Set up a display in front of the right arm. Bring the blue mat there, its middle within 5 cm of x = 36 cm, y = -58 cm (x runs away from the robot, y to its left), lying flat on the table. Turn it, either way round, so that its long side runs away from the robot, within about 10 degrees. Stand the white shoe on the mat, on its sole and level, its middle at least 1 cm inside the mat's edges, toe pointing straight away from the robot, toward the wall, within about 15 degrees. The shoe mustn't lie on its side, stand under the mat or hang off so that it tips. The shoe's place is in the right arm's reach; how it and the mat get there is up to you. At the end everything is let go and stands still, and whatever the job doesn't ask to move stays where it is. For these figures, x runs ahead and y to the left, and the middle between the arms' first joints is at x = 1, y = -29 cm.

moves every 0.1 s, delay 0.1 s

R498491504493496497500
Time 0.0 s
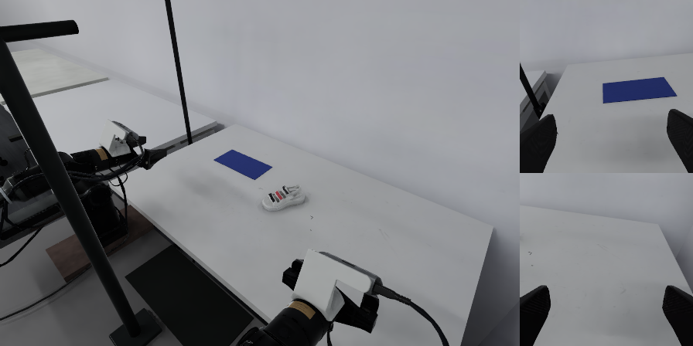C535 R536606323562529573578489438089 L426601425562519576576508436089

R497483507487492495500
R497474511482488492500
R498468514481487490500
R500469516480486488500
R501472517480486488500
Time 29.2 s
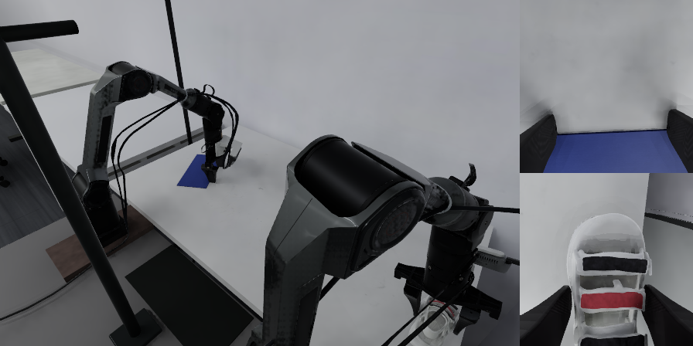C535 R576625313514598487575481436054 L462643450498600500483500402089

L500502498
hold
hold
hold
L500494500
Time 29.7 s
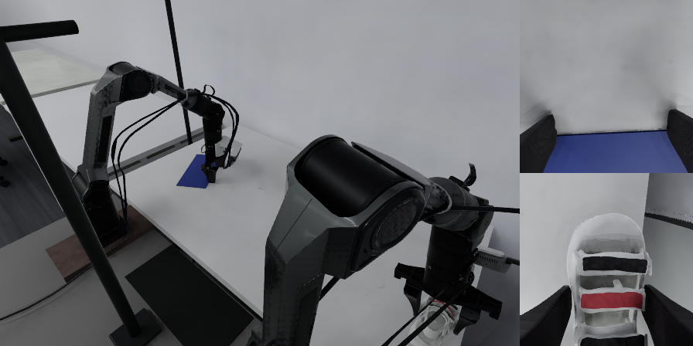C535 R576625313514598487575481436054 L462643450497600499483498401089

L500487500
L488477508502500498500
L476469516504500496500
L466469519504500496500
L461474516503501498500
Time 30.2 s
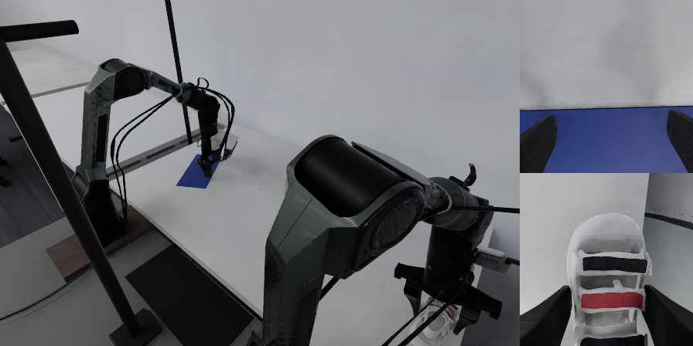C535 R576625313514598487575481436054 L457637453499600500485500401089

L467482510
L467486507
L467488506
L469489505501501499500
L478492503
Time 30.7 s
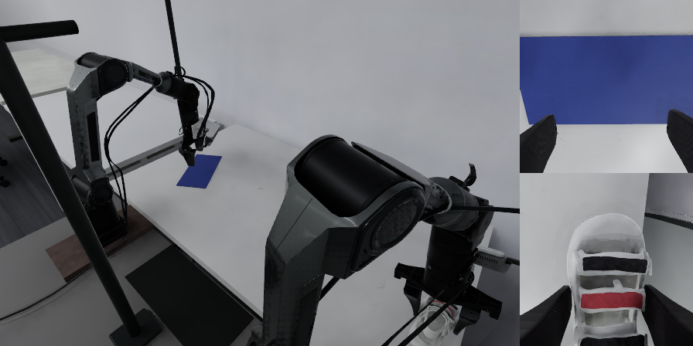C535 R576625313514598487575481436054 L443630458500600501486501401089

L482495501
L484497499500502500500
L484498499
L486499499499501501500
L488499499
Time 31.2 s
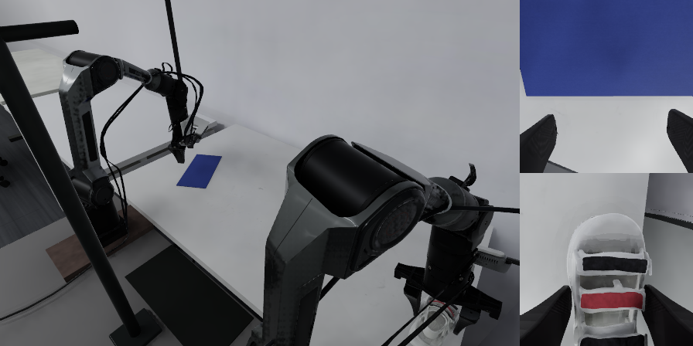C535 R576625313514598487575481436054 L436629459501600501486501401089

L490499498
L490499498
L490499498
L490499499
L493499499
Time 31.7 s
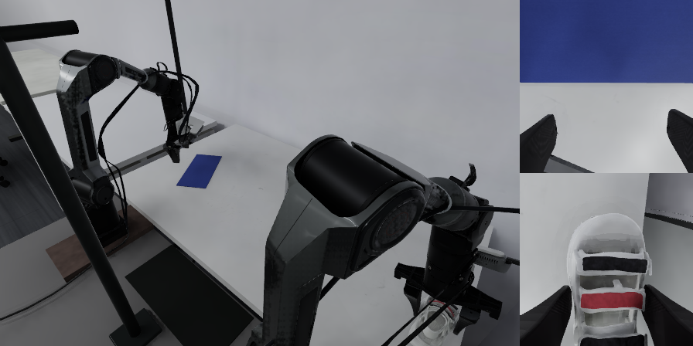C535 R576625313514598487575481436054 L432629459500600500487500401089

L496500499
L498500498
L499500498
hold
hold
hold
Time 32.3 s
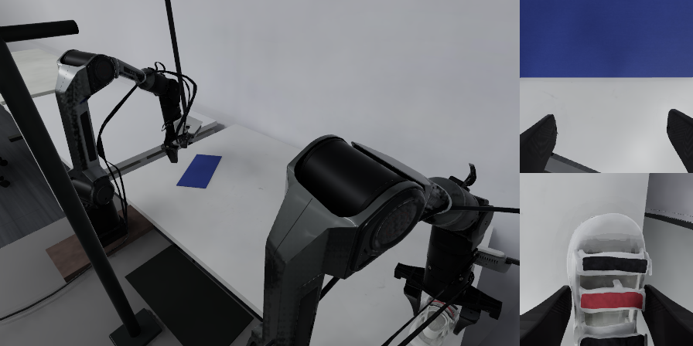C535 R576625313514598487575481436054 L430629459500600500486500401089

hold
hold
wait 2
L499512502500502500500
L499524502499504500500
L499530502499503501500
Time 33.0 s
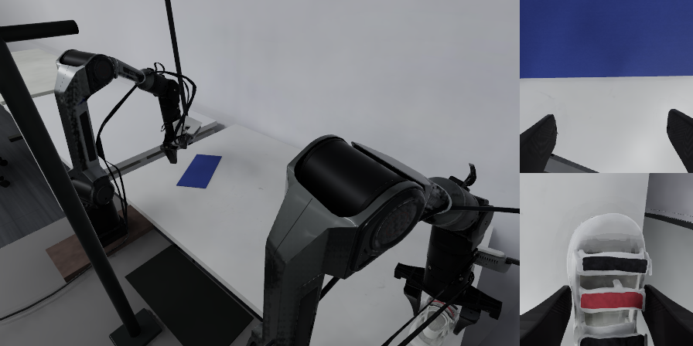C535 R576625313514598487575481436054 L430630459500600500484500401089

L499533501
L500527500
L500521500
L500517500
L500515499
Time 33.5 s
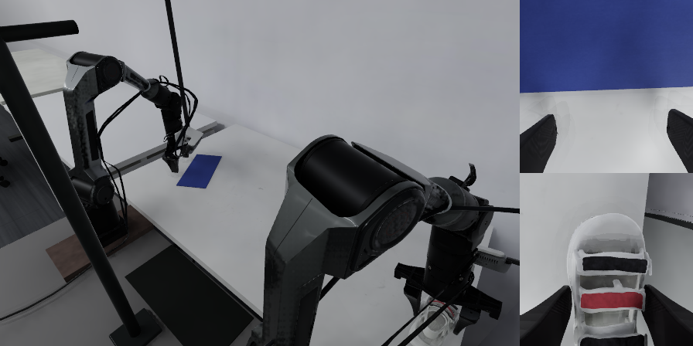C535 R576625313514598487575481436054 L430639460500600501482501402089

L499513498
L498511496498500501500
L508510495498501500500
L517509494497502499500
L527507494498505499500
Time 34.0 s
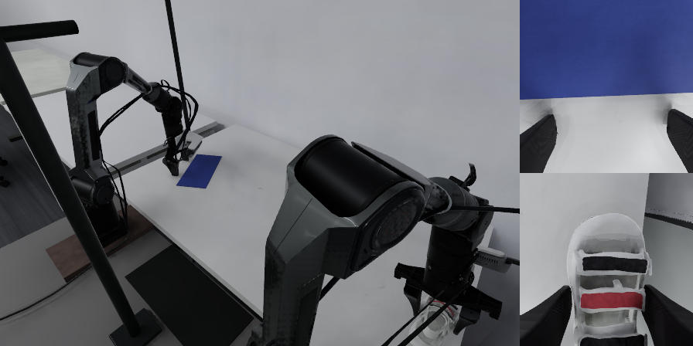C535 R576625313514598487575481436054 L430642459500600500482500402089

L534505497498508499500
L538504498499513499500
L540505496498517499500
L541505491497520499500
L542506489497521499500
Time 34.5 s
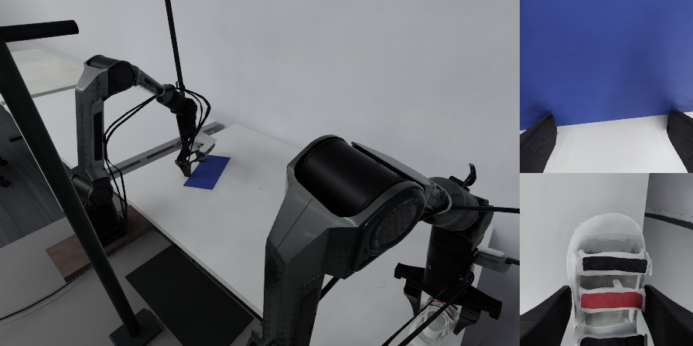C535 R576625313514598487575481436054 L443643458502600500466501406089

L541504485497522500500
L541503483498522501500
L540504480498522501500
L538504479498522501500
L534505476498518501500
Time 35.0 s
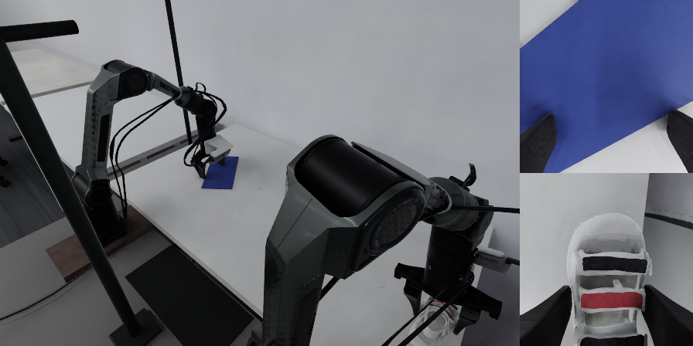C535 R576625313514598487575481436054 L460643454502600499439500421089

L532507472497515502500
L530506468497509502500
L529506466497504502500
L527507464497501502500
L527509464497499502500
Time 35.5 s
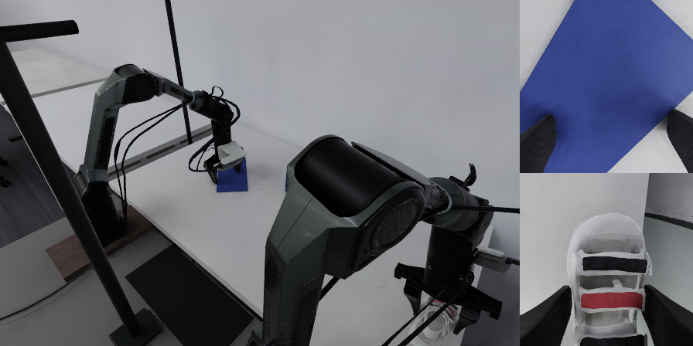C535 R576625313514598487575481436054 L472643445502600499426501432089

L527510463497499502500
L527508463497499502500
L527505462497499502500
L527502462497499502500
L527500463498499502500
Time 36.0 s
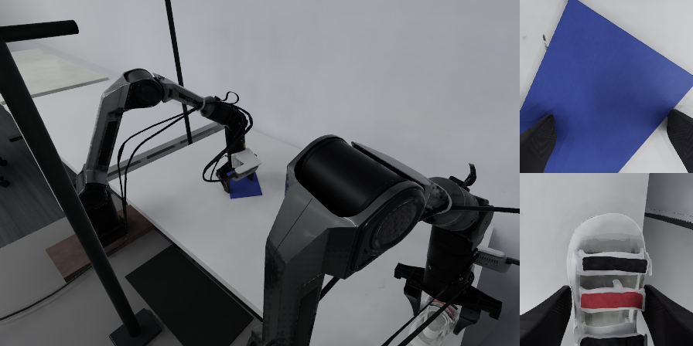C535 R576625313514598487575481436054 L484643433502600498426500433089

L526501463498499503500
L525502464498499502500
L525501465498499502500
L525502466
L525502465498500502500
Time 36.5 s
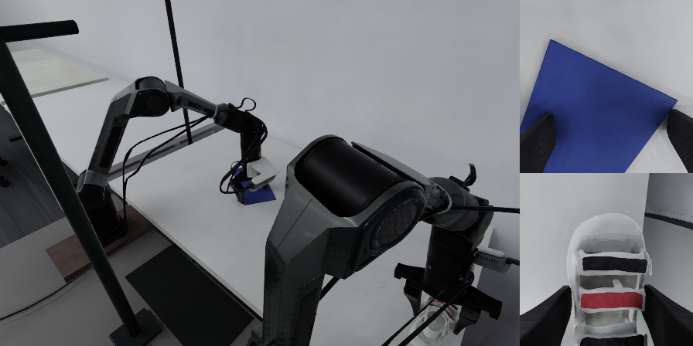C535 R576625313514598487575481436054 L495643420502600498427500432089

L525503464497500501500
L525502464496500500500
L517502472491500496500
L509499479486500492500
L504499485482500488500
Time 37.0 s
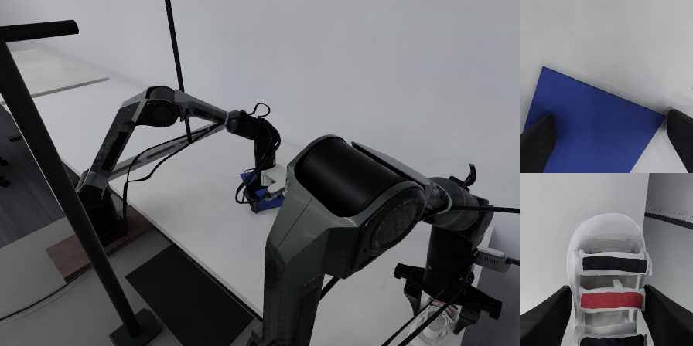C535 R576625313514598487575481436054 L505642410505600493427499432089

L501499489481501485500
L501498490480501484500
L502498490480500483500
L503498489480500483500
L503497489479500483500
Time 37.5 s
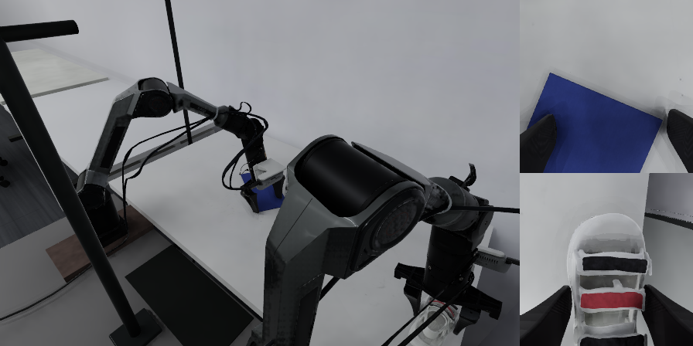C535 R576625313514598487575481436054 L506642409525592470426499433089

L503497489479500483500
L503497489479500483500
L513498480484499489500
L521498470489500494500
L526498462492500499500
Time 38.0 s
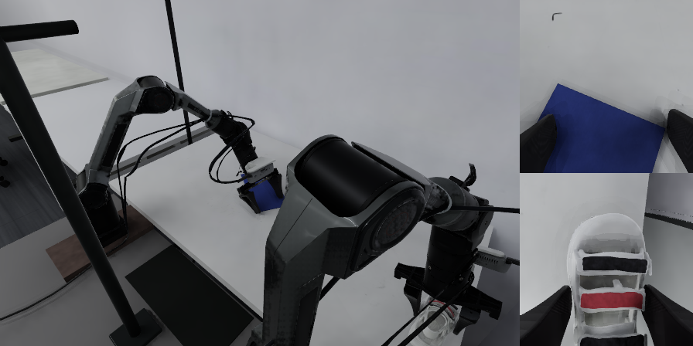C535 R576625313514598487575481436054 L508642407543577453426501433089

L528497459494500500500
L528497459494500501500
L528499459494499502500
L529499459494499502500
L529500459495499502500
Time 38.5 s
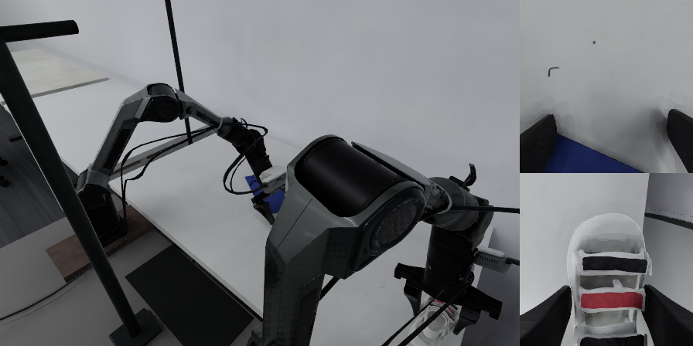C535 R576625313514598487575481436054 L519642395544576452426500433089

L529501459496500501500
L529502460496500501500
L528502460496500501500
L527503460497500502500
L526505460497500502500
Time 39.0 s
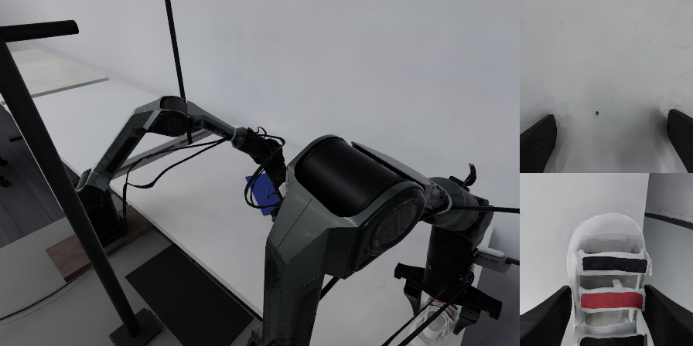C535 R576625313514598487575481436054 L531642382544575451426499433089

L526505460498500502500
L527503456497501502500
L530503452497500503500
L515505464498501503500
L510504472498498503500
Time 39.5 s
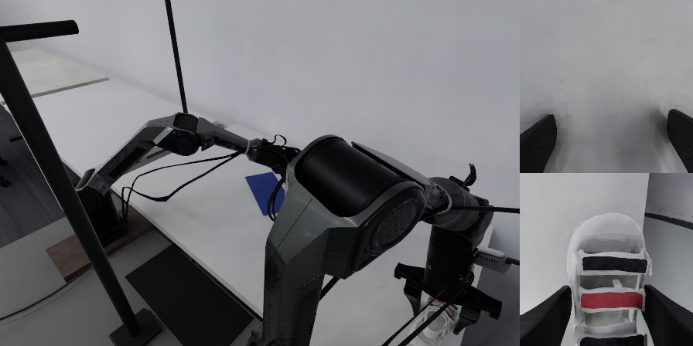C535 R576625313514598487575481436054 L543642371545575451426499432089

L508504473498497503500
L509504472497496503500
L505504475497497503500
L504503479497498503500
L505505480497498503500
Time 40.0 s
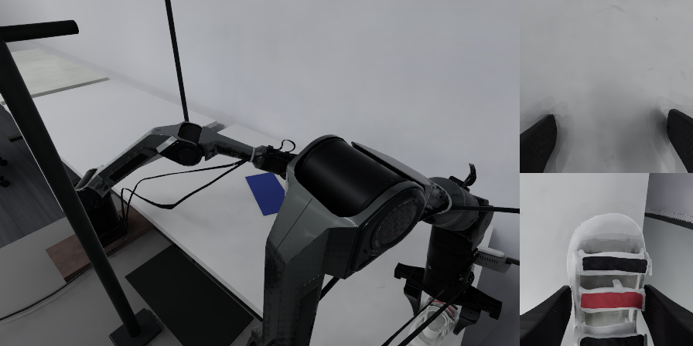C535 R576625313514598487575481436054 L547642365546575453429499430089

L505504481497498503500
L504503482497499503500
L503504483497499503500
L502503483498499503500
L502503483498499503500
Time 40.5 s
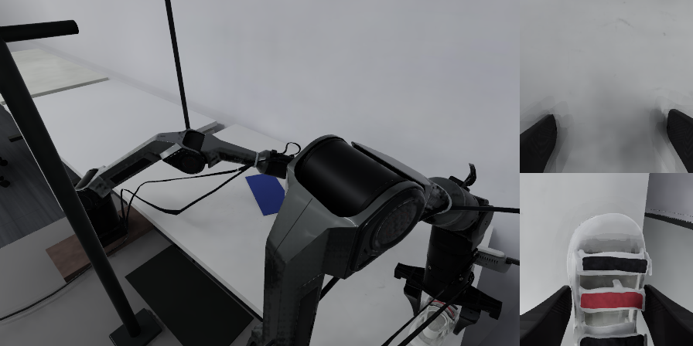C535 R576625313514598487575481436054 L551642362547575454430499428089

L500502485497499503500
L498502486497500503500
L495501488497500503500
L495501489497500503500
L495501489497500503500
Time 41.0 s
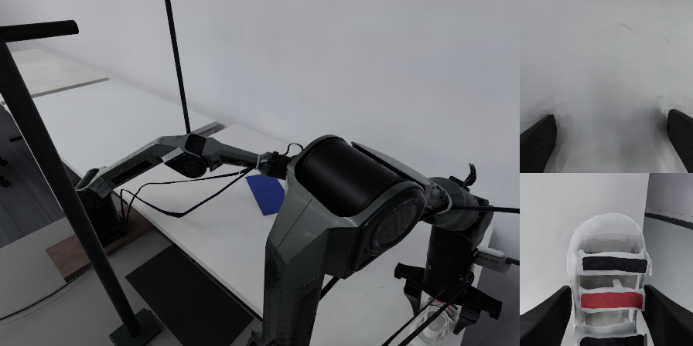C535 R576625313514598487575481436054 L552642361547576454431499428089

L500500500500500500500
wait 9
L499500498
hold
L499493499
L499486498
L497481512500496503460
L495476526500491504460
L494472534499488505460
L492471540498485505460
L492469542499484505460
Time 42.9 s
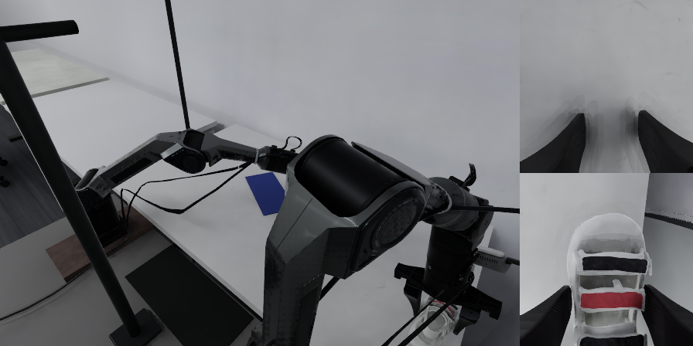C535 R576625313514598487575481436054 L549642369543581460436496423033

L493468540499484503476
L493466539499484503500
L493464539499484502500
L493463537500485501500
L491464537500485501500
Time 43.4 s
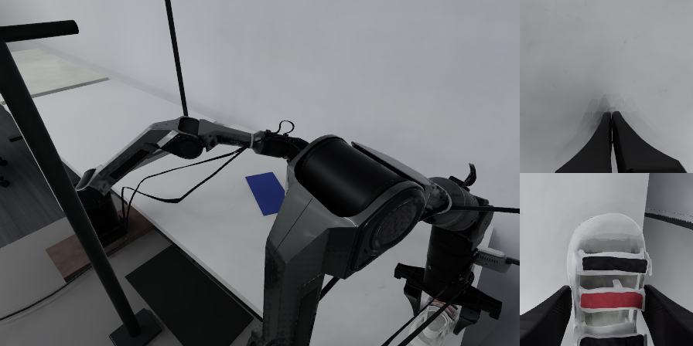C535 R576625313514598487575481436054 L542641386538587470454489412000

L489466537500484501500
L490467535500485500500
L488468536501484500500
L487469536501484501500
L487470533501485501500
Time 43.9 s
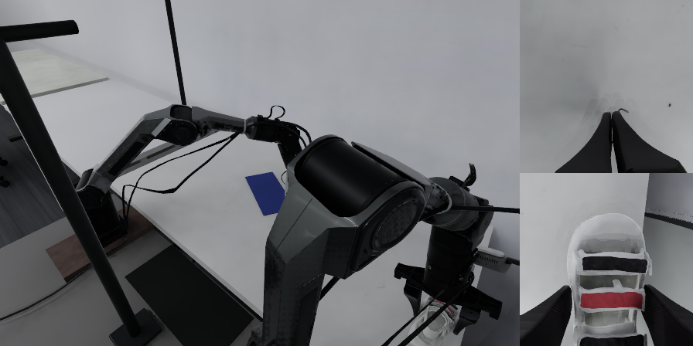C535 R576625313514598487575481436054 L535637401535591478474487404000

L485471534502484501500
L483471535502483501500
L484472532502485501500
L482473533502484501500
L479474534503484501500
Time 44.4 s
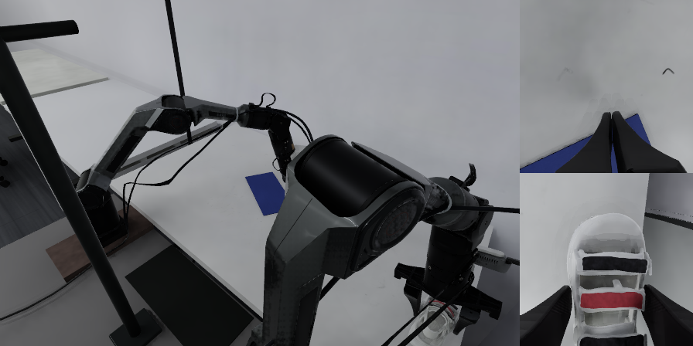C535 R576625313514598487575481436054 L526635415529595487495488401000

L481476531503485501500
L479477531503484501500
L477477532503483502500
L478478529503485501500
L476479530504485502500
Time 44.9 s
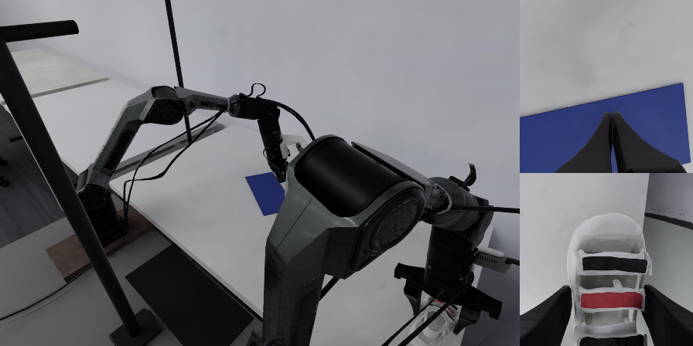C535 R576625313514598487575481436054 L516632427523597495517491402000

L476480528504485502500
L477481526504486502500
L485482519503490500500
L488484515503491500500
L489486513503492500500
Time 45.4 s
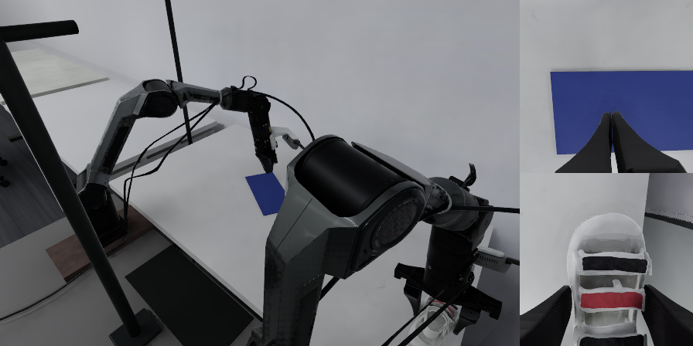C535 R576625313514598487575481436054 L506631436517599501534495406000

L489487513503493500500
L490487513503494500500
L491486512503495499500
L493486510503495499500
L493487509503495499500
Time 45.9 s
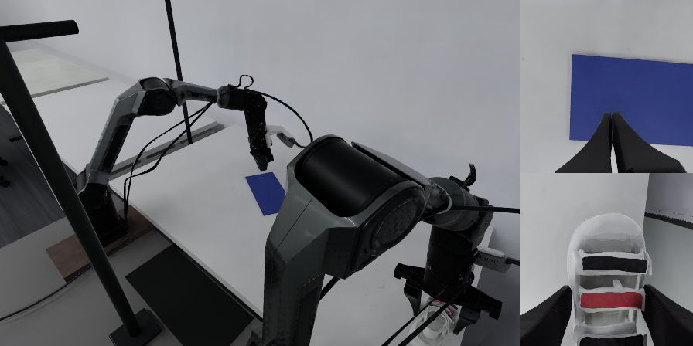C535 R576625313514598487575481436054 L502631439513599503542497409000

L494487509503496499500
L493487509503496499500
L496487508503497499500
L498486506503498498500
L500486505503499498500
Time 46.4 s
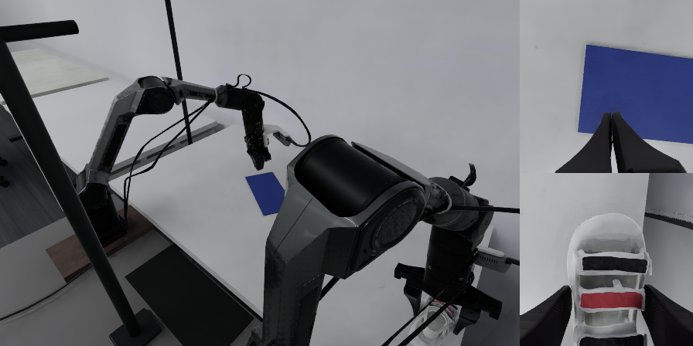C535 R576625313514598487575481436054 L499631441511599504545498411000

L501486505503499498500
L501486505503499498500
L501486505503499498500
L502488504503499498500
L502491503
L502495502
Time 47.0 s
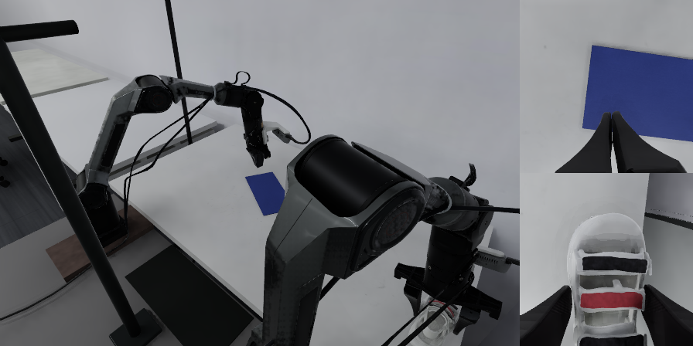C535 R576625313514598487575481436054 L499629442512599506546500411000

hold
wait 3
L501512498
L503525497500501499500
L503533498
L503536498
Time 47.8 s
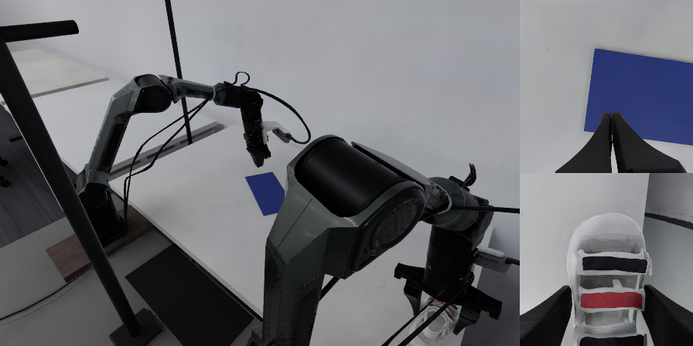C535 R576625313514598487575481436054 L499630442513599507547500412000

L502532498
L502527497
L502522497
L502519497
L498522494498502502500
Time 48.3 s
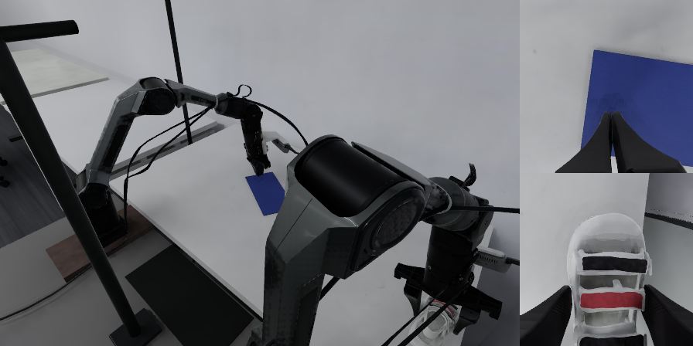C535 R576625313514598487575481436054 L500639443513599508547501412000

L494526492497502504500
L497526485496503505500
L502524478496504504500
L509519470497508502500
L513520463497511502500
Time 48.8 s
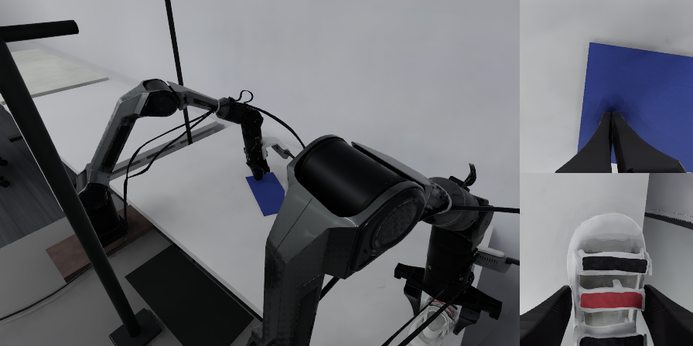C535 R576625313514598487575481436054 L499642441511599507545501411000

L516521458498514502500
L518522455498515502500
L518523454498516501500
L517520453499516501500
L517520453499516501500
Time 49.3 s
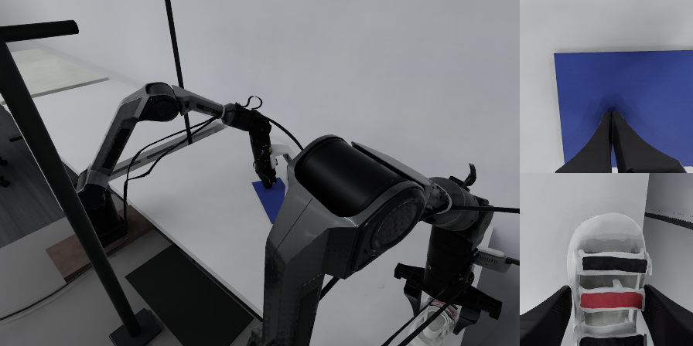C535 R576625313514598487575481436054 L507642429515599506529502404000

L517521453499516501500
L517523454499517501500
L517521454499517500500
L517522454500516500500
L516522453500516499500
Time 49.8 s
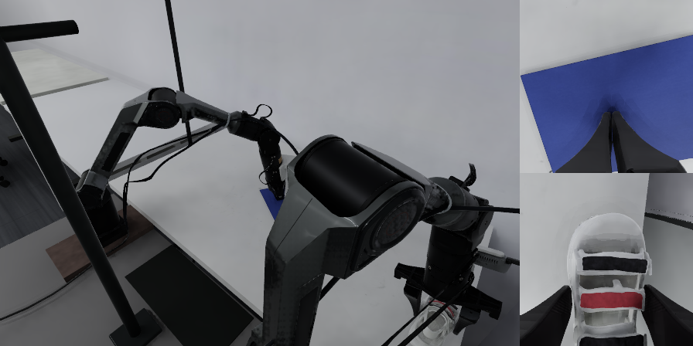C535 R576625313514598487575481436054 L516642414520598505508504400000

L516523453500516499500
L516525454500516499500
L516525454500516499500
L516525454500516498500
L515528453501516498500
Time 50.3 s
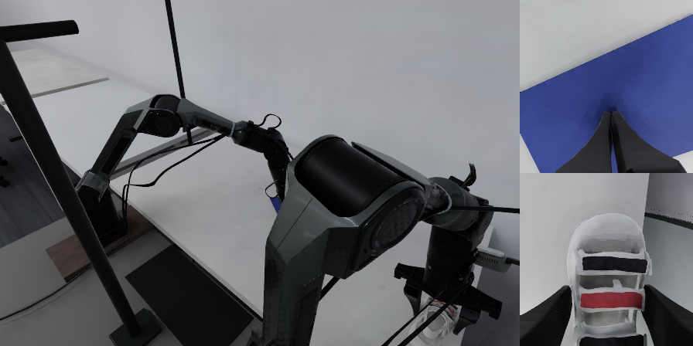C535 R576625313514598487575481436054 L525642400528596503488507401000

L515528453501516498500
L513529455501515498500
L510531460500514499500
L506532465500512500500
L500531474500508503500
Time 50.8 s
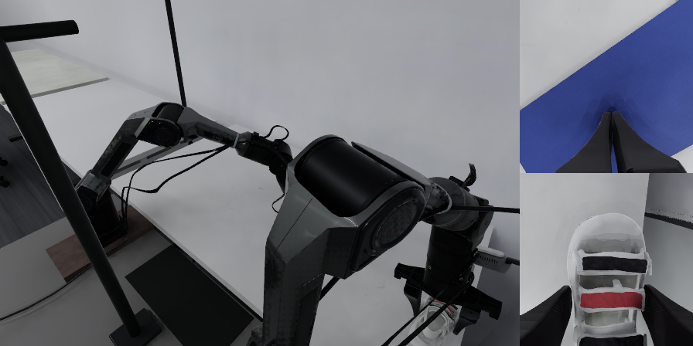C535 R576625313514598487575481436054 L533642387537593501471512405000

L501534468499508503500
L503532469499509502500
L499532472499507503500
L496531476499506504500
L495531478499505504500
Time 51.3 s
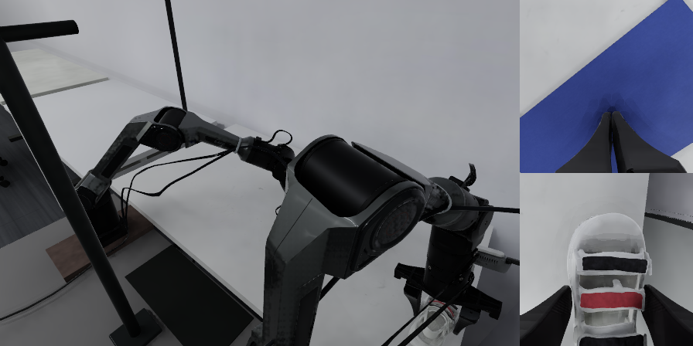C535 R576625313514598487575481436054 L536642382540592499465515408000

L495532478499505504500
L495531478499505504500
L495532479499504504500
L493532482499503505500
L492533484498503505500
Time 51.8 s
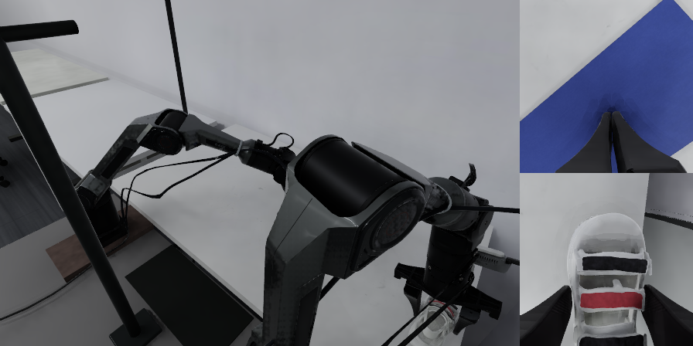C535 R576625313514598487575481436054 L538642379542591498462516409000

L491533486498502506500
L491532486499502506500
L500500500500500500500
L500500500
L499504499
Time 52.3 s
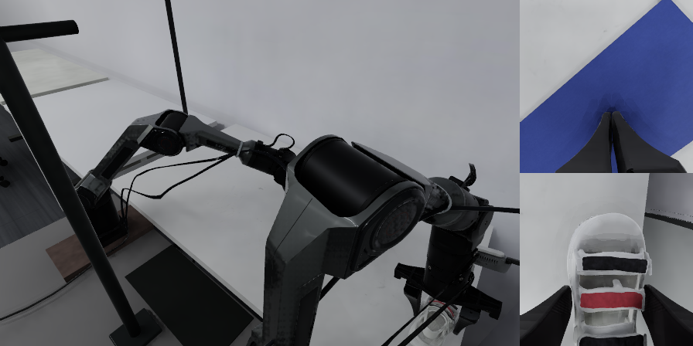C535 R576625313514598487575481436054 L538642379542591498461516409000

L499504499
L500504499
L500504499
L500504499
L500504499
L500503499
L500503499
L500503499
L500503499
L500503499
L500503499
L500502499
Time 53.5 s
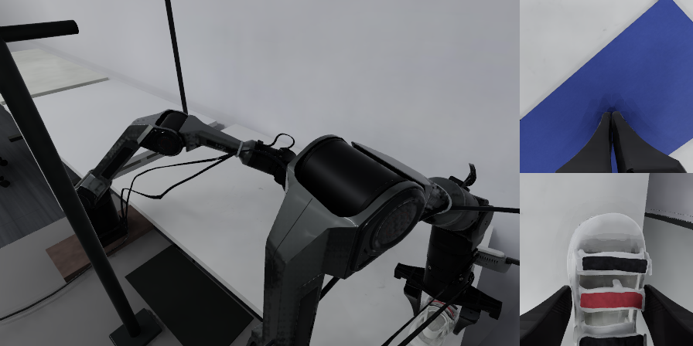C535 R576625313514598487575481436054 L538642379542591498461516409000

L499502499
L493509497500501502500
L487517495500501504500
L481523493500502506500
L476529491500503509500
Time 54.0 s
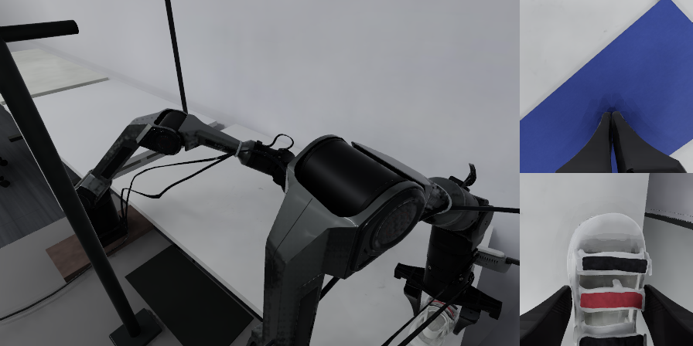C535 R576625313514598487575481436054 L538642379544590498462517409000

L469531488501504511500
L462532485501505513500
L455531480501507514500
L450529478502509514500
L448528478502509514500
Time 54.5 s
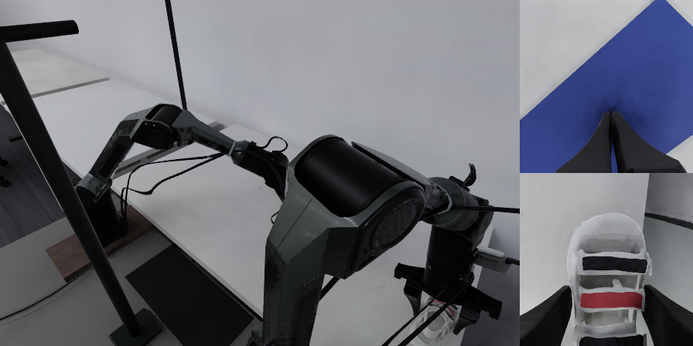C535 R576625313514598487575481436054 L535641376546589497459519411000

L448527478502509514500
L441528475502510516500
L441526477502510515500
L454526482502507514500
L461524488501505513500
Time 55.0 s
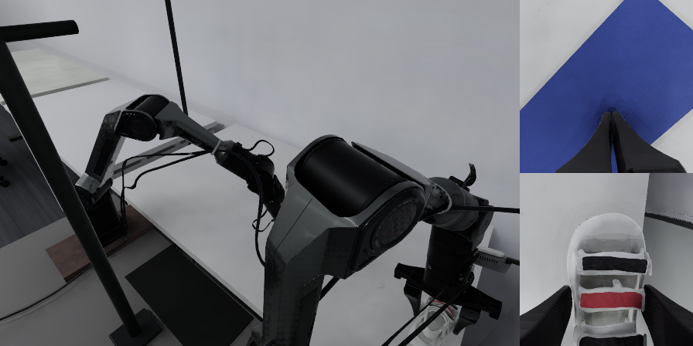C535 R576625313514598487575481436054 L525641370544590495451519415000

L459523488501505513500
L464522490501504513500
L467522491501503512500
L469522492501503511500
L469522492501503511500
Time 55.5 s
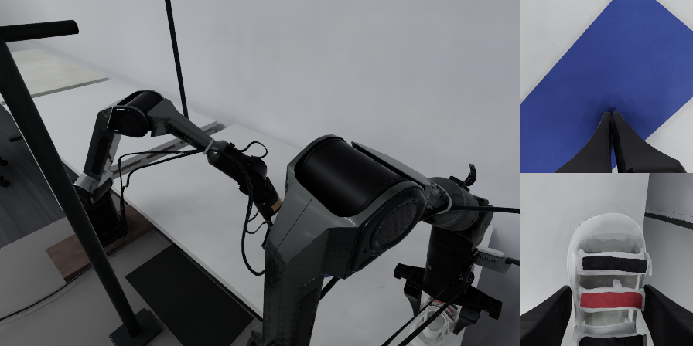C535 R576625313514598487575481436054 L520641368542590494447519417000

L470522492501503511500
L472522494501502511500
L474522495501502511500
L476522496501502511500
L477522497501502511500
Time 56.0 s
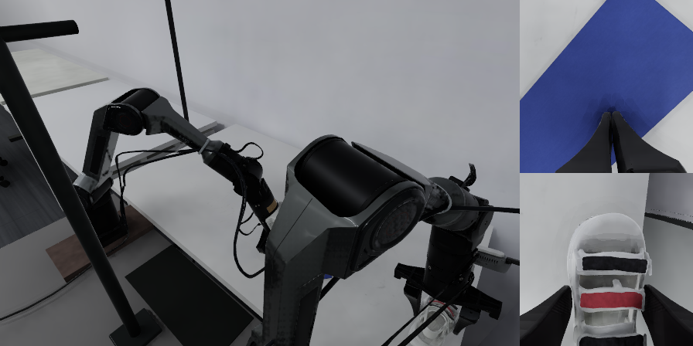C535 R576625313514598487575481436054 L517642366542591493446519418000

L477522497501501511500
L500500500500500500500
hold
L498502500
L498502500
L498502499
L498503500
L498503500
L498502499
L498502499
L498503500
L498503500
L498502500
L498495500
L498489499
L486478503495502501540
L474467507491503500540
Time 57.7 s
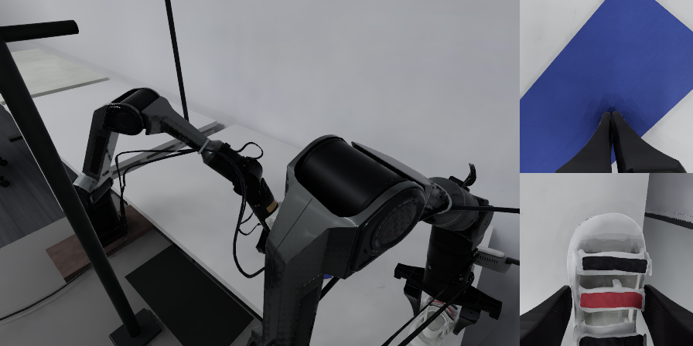C535 R576625313514598487575481436054 L516641366541591493445518418006

L469464509488504498540
L473466509487503496540
L477473507488502496540
L484480504490502497526
L487484502491501497510
